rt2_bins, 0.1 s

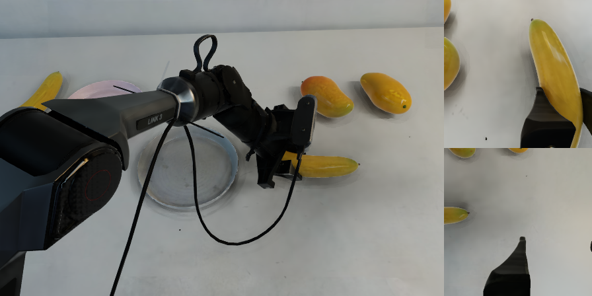R 335 -327 139, 35 3 -94, 0 -100 -4, 76. L 382 -63 38, 3 -60 -80, -95 25 -21, 37. Camera 1 42 564, 62 3 -78, 1 -100 -4

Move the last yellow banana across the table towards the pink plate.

0 129 138 126 132 129 128 99 134 134 135 127 127 133 255
